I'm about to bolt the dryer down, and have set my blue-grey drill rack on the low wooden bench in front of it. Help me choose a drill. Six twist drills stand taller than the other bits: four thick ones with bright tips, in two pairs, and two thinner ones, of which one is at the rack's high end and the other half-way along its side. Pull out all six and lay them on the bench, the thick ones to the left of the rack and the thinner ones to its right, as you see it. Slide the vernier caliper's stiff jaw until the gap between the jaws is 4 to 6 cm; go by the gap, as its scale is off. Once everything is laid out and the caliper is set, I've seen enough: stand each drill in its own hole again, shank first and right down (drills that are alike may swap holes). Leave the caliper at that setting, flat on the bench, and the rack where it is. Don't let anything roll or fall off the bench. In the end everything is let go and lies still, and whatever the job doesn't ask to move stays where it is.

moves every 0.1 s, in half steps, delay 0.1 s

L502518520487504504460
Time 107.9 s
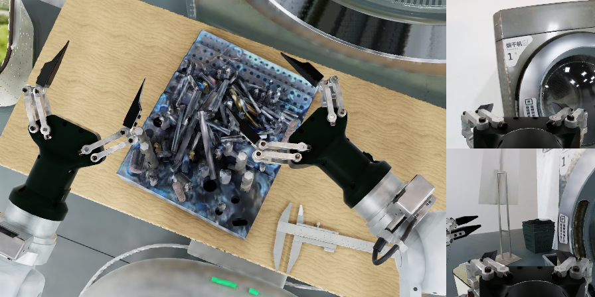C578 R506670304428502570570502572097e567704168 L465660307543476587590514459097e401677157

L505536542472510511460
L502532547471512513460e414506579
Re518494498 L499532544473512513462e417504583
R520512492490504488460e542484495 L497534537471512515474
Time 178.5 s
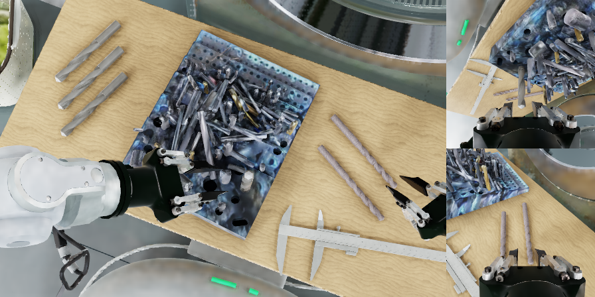C578 R568733282458573555579500561027e626618178 L499702277569571516475502597032e361621252

R513508500503494503500 L505516503503508501500
R513510500503494501500 L503514503503508503500
R510510497 L501508504
R505508496 L499504503
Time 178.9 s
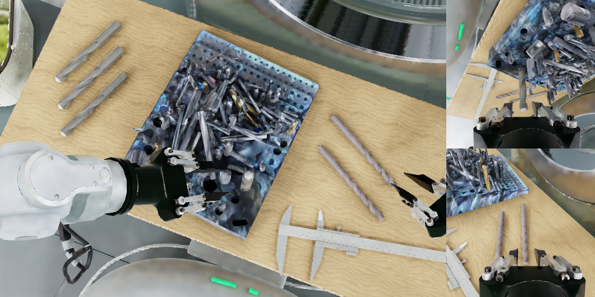C578 R569733283455571555577499564027e626619178 L500704277569571514480500598032e362621254

R503506495
R503506495
R503506495
R503506495
R503506497
R501504497
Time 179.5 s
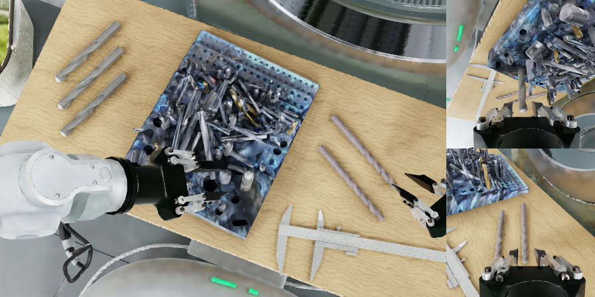C578 R570734282455571554577499564027e626619178 L500704277569571514480500598032e362621255

hold
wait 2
L511510503
L521522506
L525528505
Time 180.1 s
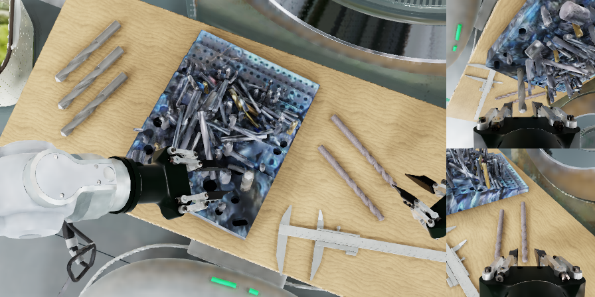C578 R570734282455571554577499564027e626619178 L502706277569571514480500598032e364621258

L520524504
L518520503
L513516502
L511514503
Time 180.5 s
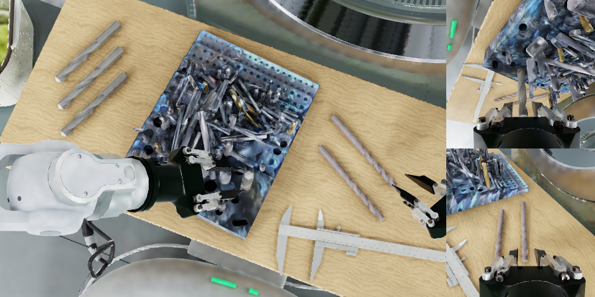C578 R570734282455571554577499564027e626619178 L506710278569571514480500598032e369622265

L509512503e517492522
L509510501e517490522
L509510503
L509508503
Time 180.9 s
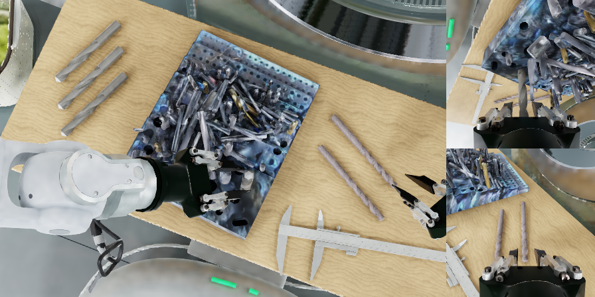C578 R570734282455571554577499564027e626619178 L508712279569571514480500598032e372622269

L505504503499498498469
L502502499499498498469
L500502500500500500480
L499502498498500501486
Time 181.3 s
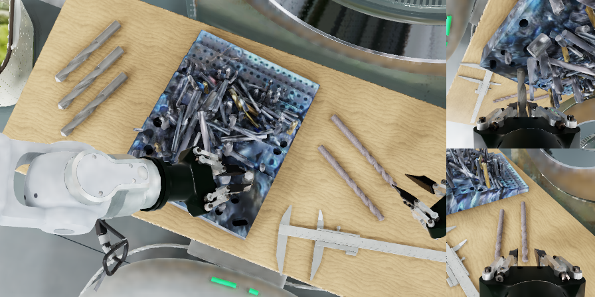C578 R570734282455571554577499564027e626619178 L509713279569571514480500598016e373622270

L499502498498500501486
L499502498500500500486
hold
hold
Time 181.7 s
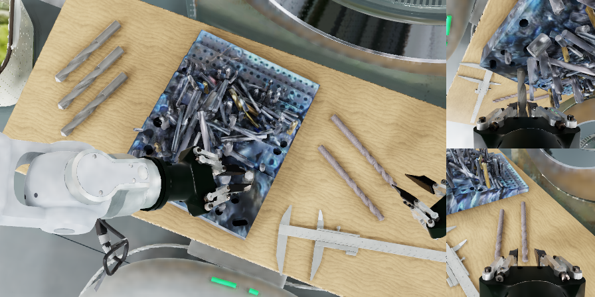C578 R570734282455571554577499564027e626619178 L509713279569571514480500598016e373622270

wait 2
L497478499
L497456499
L505428503
L511412503
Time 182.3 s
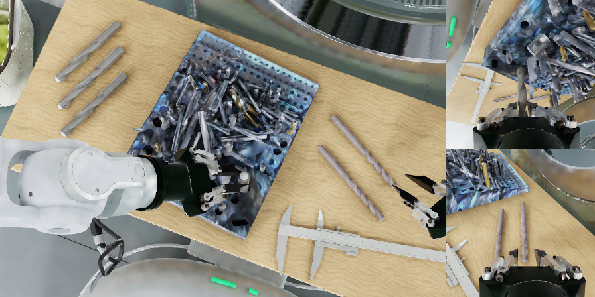C578 R570734282455571554577499564027e626619178 L507708279568572514479501598016e371620267

L511396503
L509382503
L495380510498490494490
L480384517492478494490
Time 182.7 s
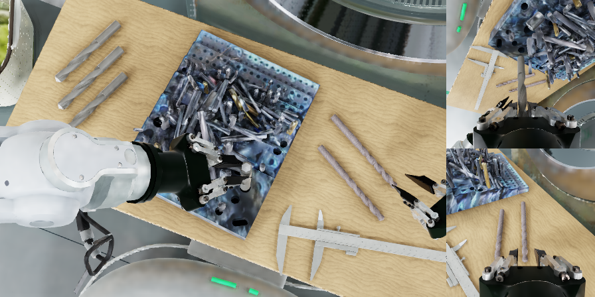C578 R570734282455571554577499564027e626619178 L506688279568572514476504597016e365618259

L460422527492476494490
L449456533496480493490
L441478531494480494490
L441482531494480494490
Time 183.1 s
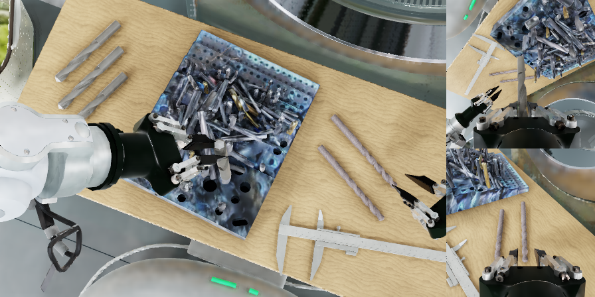C578 R570734282455571554577499564027e626619178 L495679284567572519461512591016e358620245

L439486534492482494490
L437490539492480494490
L434490544494478495490
L435490539494480495490
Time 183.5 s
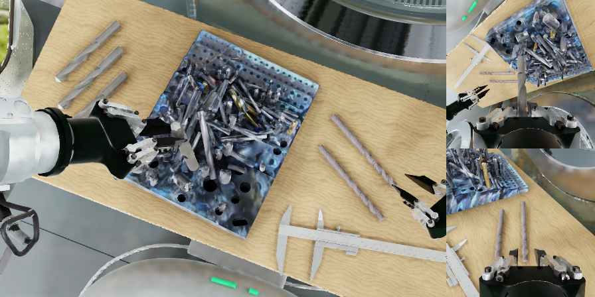C578 R570734282455571554577499564027e626619178 L482679290566572523449520584016e353624228

L434492537494480495490
L430492539494478495490
L432492536492480494490
L432492538492480494490
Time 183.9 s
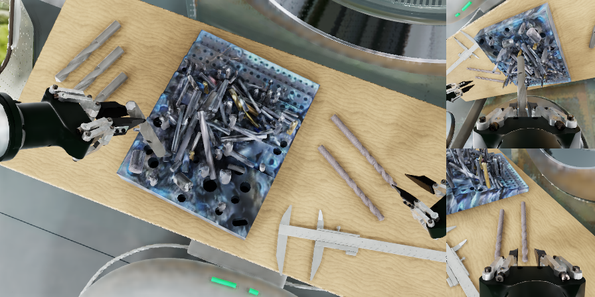C578 R570734282455571554577499564027e626619178 L468679295565571527439527575016e351623215

L431494540494478495490
L432494538494480495490
L432494536492480494490e501472464
L430492539492476494490e502472466
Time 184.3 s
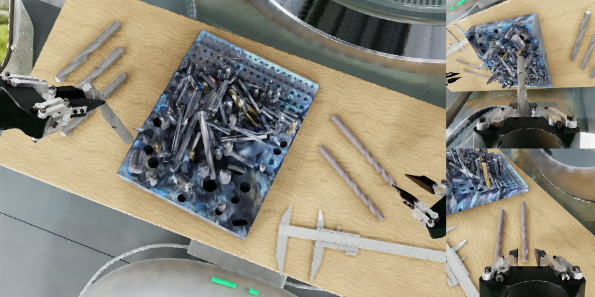C578 R570734282455571554577499564027e626619178 L455679301563571531431534564016e351620207

L428492539492474494490
L448492529494482495490
L474492518471458482490
L497492509445430465490
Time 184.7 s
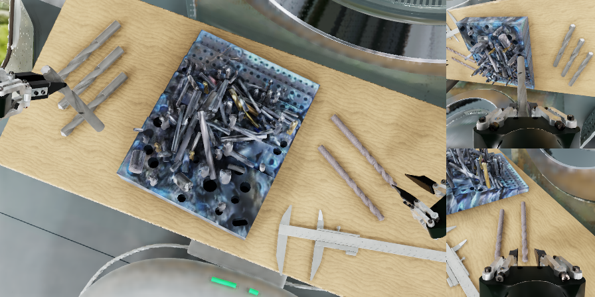C578 R570734282455571554577499564027e626619178 L445679306561571535423546544016e351616202

L495496506431416459490
L494496502423410455490
L494498500416404453490
L494500500414402452490e499522498
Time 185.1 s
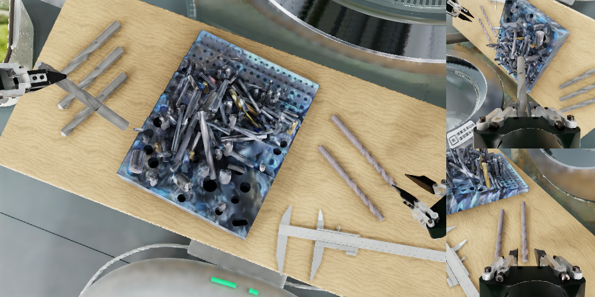C578 R570734282455571554577499564027e626619178 L445679307562569536433571478016e352613203

L495500497412402452490e497544497
L503496495418408452490
L503494501431418459490
L499494504436422461490e499530498
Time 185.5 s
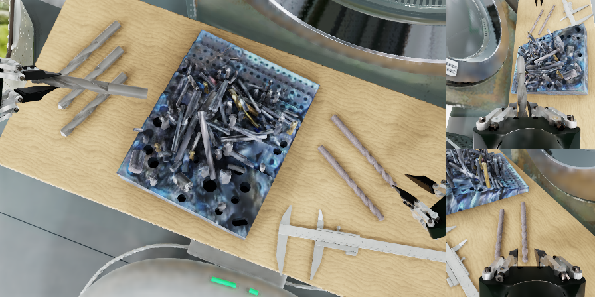C578 R570734282455571554577499564027e626619178 L444680305561571536495548412016e351617202

L497522499461446475490e500532487
L494550495484470488490
L496546489492484494490
L496546489494484495490
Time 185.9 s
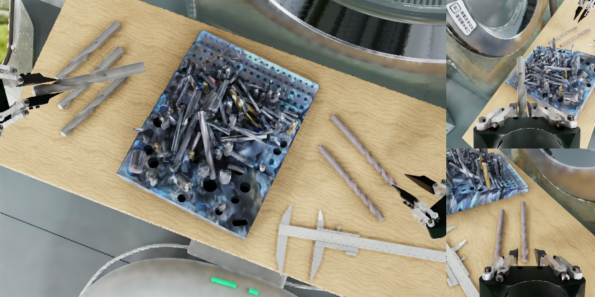C578 R570734282455571554577499564027e626619178 L443688304559571538526528408016e352619200

L493558490494482494490
L493570483489482493490
L491568486492482494490e501514491
L490568488492480494490e502518493
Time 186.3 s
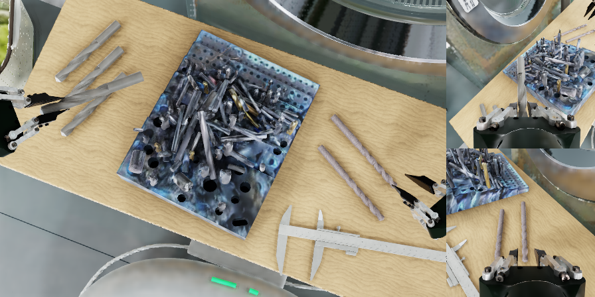C578 R570734282455571554577499564027e626619178 L442701301557571542539522411016e352619199

L493564490492480494490
L491566490494480494490
L493566492493480492490
L491568490491482492490
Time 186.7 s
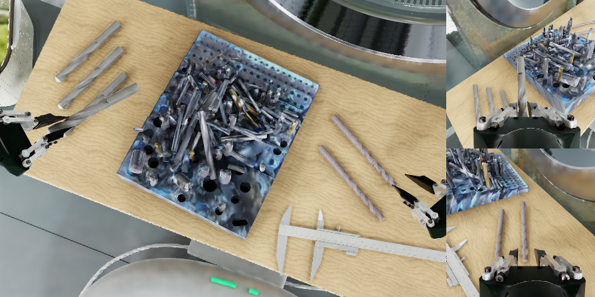C578 R570734282455571554577499564027e626619178 L440716299554571546553514416016e352621200

L491566492494482494490
L489566493494480494490
L491564490492482494490
L493538498497490497490e499516511
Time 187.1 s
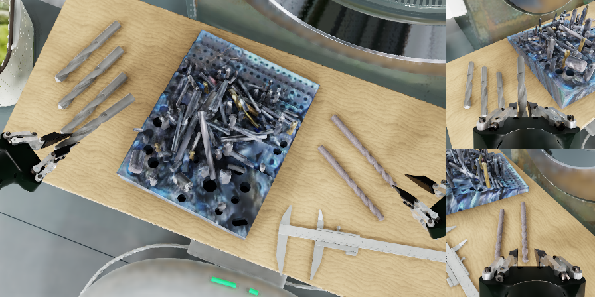C578 R570734282455571554577499564027e626619178 L438730296551571549564506424016e351622204

L497530503496488495490e500520508
L500532506496484493490
L499536503496486495490
L499526504499488496490
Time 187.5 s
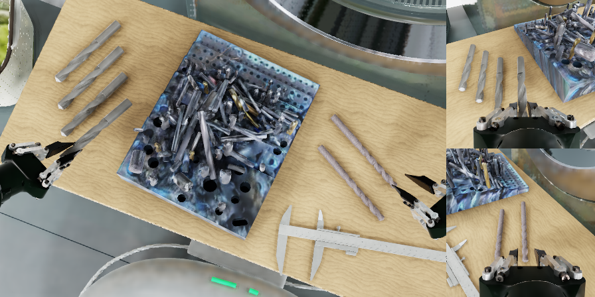C578 R570734282455571554577499564027e626619178 L438737295549571551571501430016e351625208

L500512506499494498490
L500510506
L501510510
L500512508
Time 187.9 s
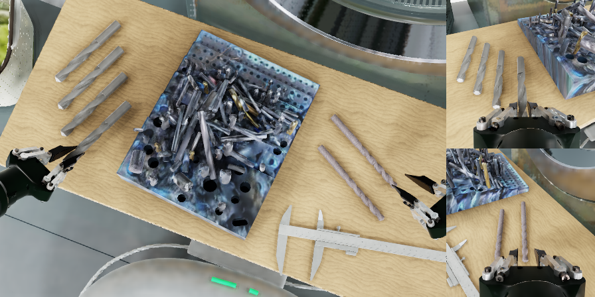C578 R570734282455571554577499564027e626619178 L437741295548571551573500431016e351626211

L500508508
L500508508
L500510508
L498510507
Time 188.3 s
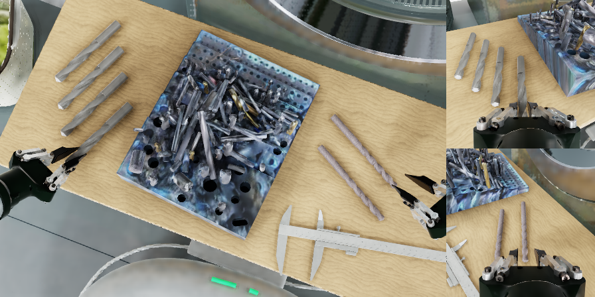C578 R570734282455571554577499564027e626619178 L438743295549571552573500431016e351626214

L498504507500500500516
L498500507500500500516
L497500505502500499514
L500496506502500499505
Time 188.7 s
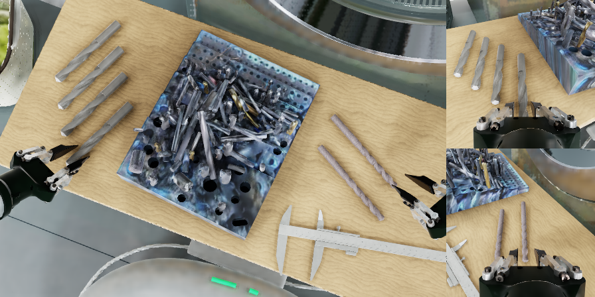C578 R570734282455571554577499564027e626619178 L438744295549570551573500431030e351627215

L500498506
L500498506
L499498504
hold
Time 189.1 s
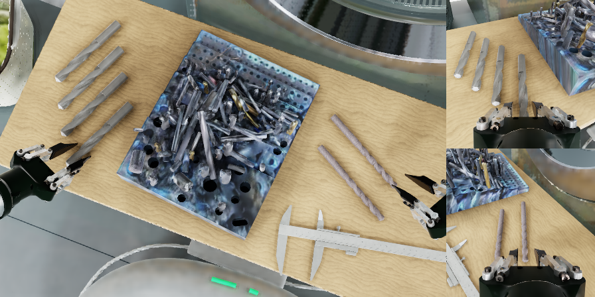C578 R570734282455571554577499564027e626619178 L438744296549570552573500431032e351627214

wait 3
L497478499
L494456495
L483446512
L470448530
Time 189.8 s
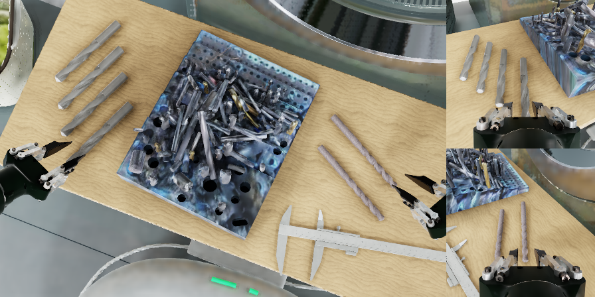C578 R570734282455571554577499564027e626619178 L435738296549571551573500431032e351626209

L470472532
L479494519
L488504510
L493502511
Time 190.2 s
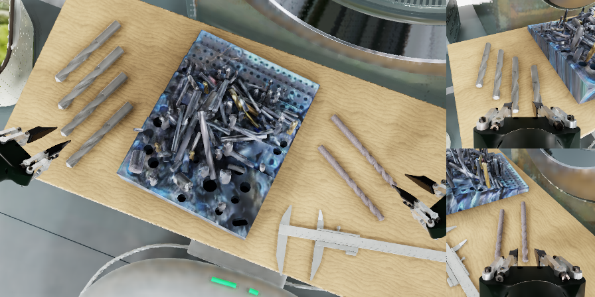C578 R570734282455571554577499564027e626619178 L431735300549570552573500432032e351625205

L493502513
L493502513
L495502510
L499500504
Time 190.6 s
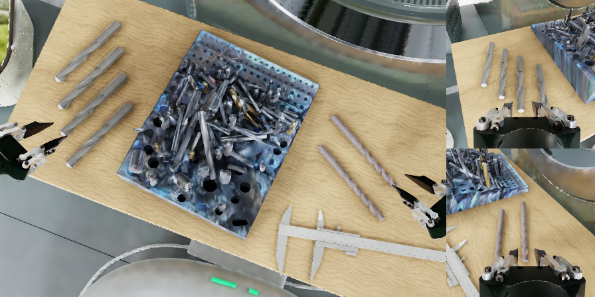C578 R570734282455571554577499564027e626619178 L429735303548570552573500432032e351625207

hold
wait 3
L511512509
L518524517
L518528517
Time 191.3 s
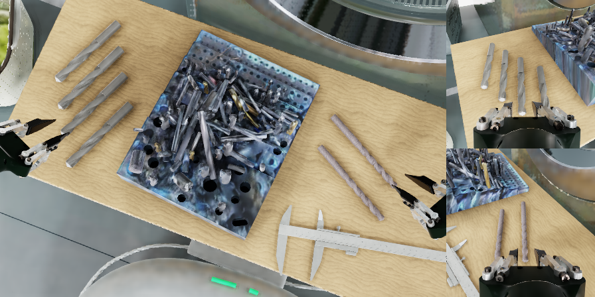C578 R570734282455571554577499564027e626619178 L431737305549570552573500431032e351626210

L507520508
L506516506
L504518507
L507516508
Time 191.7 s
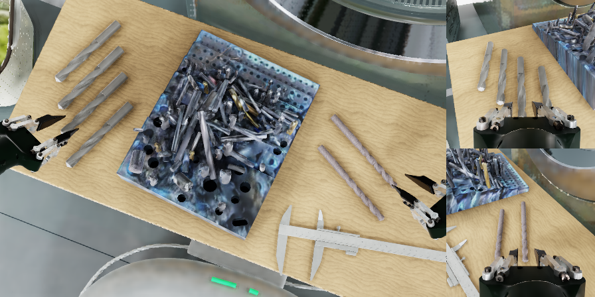C578 R570734282455571554577499564027e626619178 L434740307549570552573500431032e351626218

L504514507
L506512506
L504514505
L504514505
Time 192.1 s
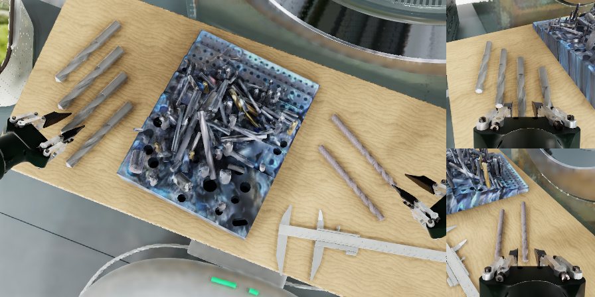C578 R570734282455571554577499564027e626619178 L435743309549570552573500431032e352626224

L501510502
L500504500501500502469
L497504499501500502469
L499502498500500500480
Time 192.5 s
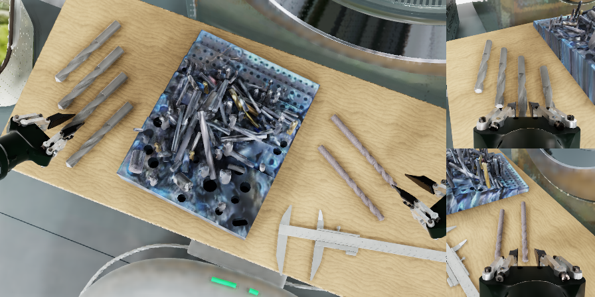C578 R570734282455571554577499564027e626619178 L435744309548570552573501431016e352625227

L499502498498500501485
L499502498498500501485
L499502498500500500485
hold
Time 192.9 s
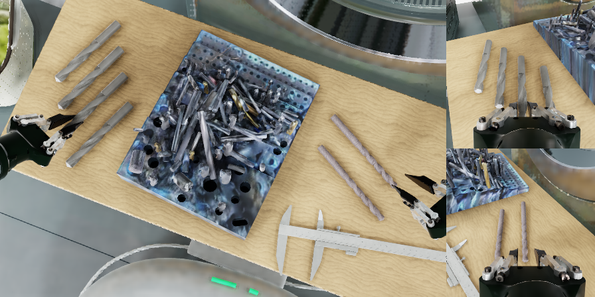C578 R570734282455571554577499564027e626619178 L435744309549570552573500431016e352625227

hold
hold
hold
L499476498504514505490
L499454498508526512490
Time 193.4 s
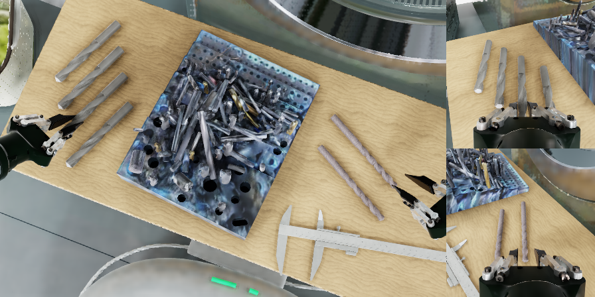C578 R570734282455571554577499564027e626619178 L435743308549571550569502428016e352625223

L504414507514528510490
L515388508515530508490
L517380507515530508490
L519380507518530509490
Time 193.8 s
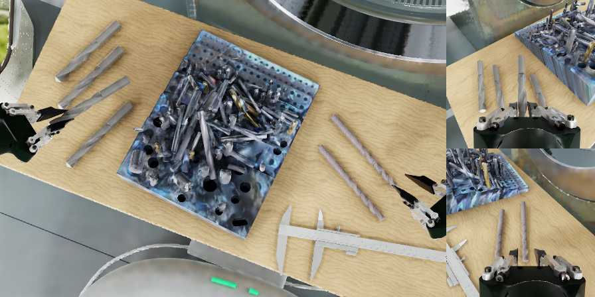C578 R570734282455571554577499564027e626619178 L435725308554572544552513415016e351626211

L516380505518530509490
L516382503516530510490
L516382505516530510490
L516382503518532509490
